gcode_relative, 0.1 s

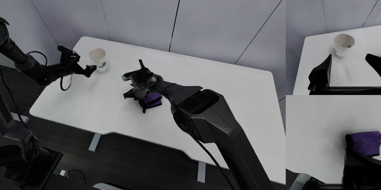R 367 92 46, 19 12 -97, 55 -83 0, 8. L 434 376 130, 83 -22 -52, -26 -97 1, 99. Camera 13 -22 685, 49 13 -86, 26 -97 0

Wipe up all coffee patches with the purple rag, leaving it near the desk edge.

T1 G91 G1 X-11.5 Y16.7 Z0.7 A2.3 B-1.9 C3.7 S0.0
T2 G91 G1 X0.0 Y0.0 Z0.0 A0.0 B0.0 C0.0 S99.8
